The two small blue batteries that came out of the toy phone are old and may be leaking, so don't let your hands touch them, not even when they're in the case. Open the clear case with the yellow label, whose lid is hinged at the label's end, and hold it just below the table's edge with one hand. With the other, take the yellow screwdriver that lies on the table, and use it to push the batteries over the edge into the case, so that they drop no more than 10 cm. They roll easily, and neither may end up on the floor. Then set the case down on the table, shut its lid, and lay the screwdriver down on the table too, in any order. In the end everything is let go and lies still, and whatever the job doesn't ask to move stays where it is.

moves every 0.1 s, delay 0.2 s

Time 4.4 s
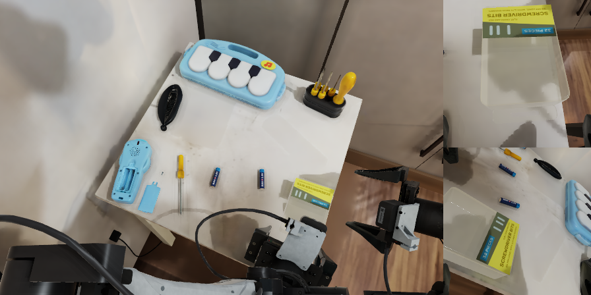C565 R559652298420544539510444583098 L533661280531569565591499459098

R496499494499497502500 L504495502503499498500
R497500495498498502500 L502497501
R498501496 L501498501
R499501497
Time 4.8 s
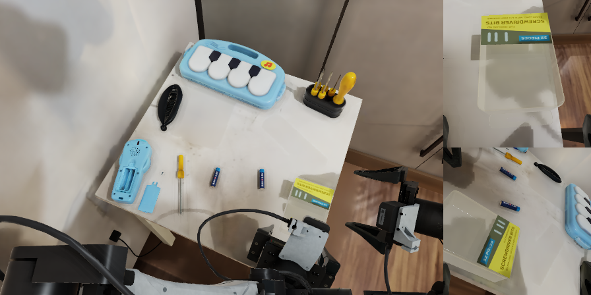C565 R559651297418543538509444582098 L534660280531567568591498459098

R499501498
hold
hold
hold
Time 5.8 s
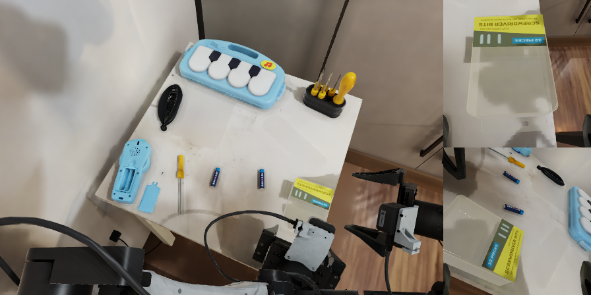C565 R558651296417543536508445583098 L537664281529567569592500461098

L507517513
L507513509497501501500
L505513507497501501500
L503511506497501502500
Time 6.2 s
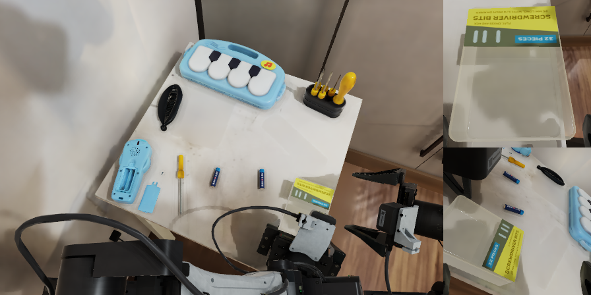C565 R558651296417543536509446584098 L539669286526567570593502464098

L501512506497501502500
L500512506497501503500
L500512506497500503500
L500507502498500502500
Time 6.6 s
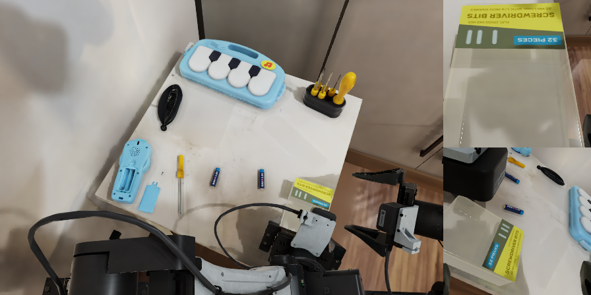C565 R558651296417543536509446584098 L539672288525568569594502465098

L500503498500500500500
L499502497
L498502499
L497502500
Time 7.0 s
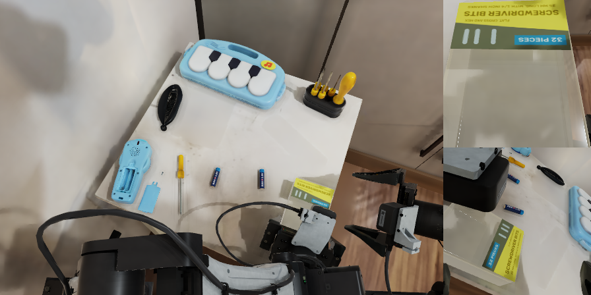C565 R558651296417543536509446584098 L540673288524568570594502465098

L497502500
L497502500
L496502500
L496502500
L497502500
L497502500
L497502500
L497502500
L497502500
hold
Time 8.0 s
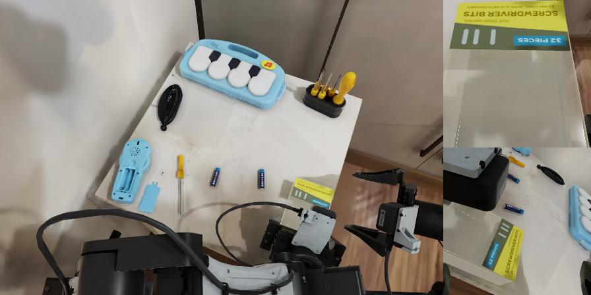C565 R558651296417543537509446584098 L540673288524568570594502465098

hold
hold
hold
L501499500500500500478
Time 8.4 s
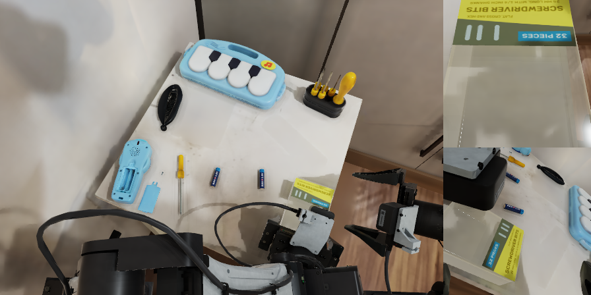C565 R558651296417543537509446584098 L539673288524568570594503465098

L501499500500500500478
L501499500500500500488
L501499500500500500493
L501499500500500500494
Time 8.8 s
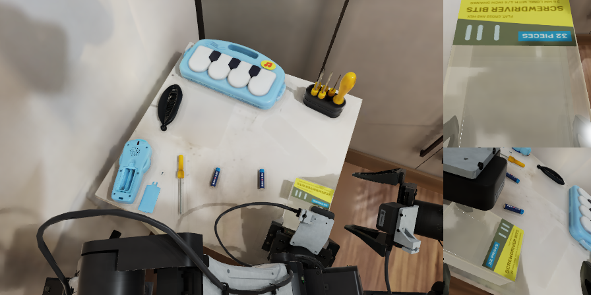C565 R558651296417543537509446584098 L539673288524568570594503465083

L501499500500500500494
L501499500500500500504
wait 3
R498503499498499500500 L502492498499509499500
R496506498496497500500 L504486497499517499500
R494508498494496500500 L498486495498525498500
R494509499493496500500 L496486493498530497500
R494506500494496500500 L497487495498531496500
